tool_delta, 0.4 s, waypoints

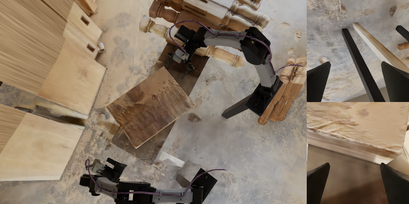R 117 1169 405, -53 39 -75, -81 2 59, 87. L -172 1355 -97, 19 93 31, 44 -37 82, 87. Camera 1239, 0 98 21, 100 0 0

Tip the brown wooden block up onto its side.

R514486523499499500501 L501500500501501500500
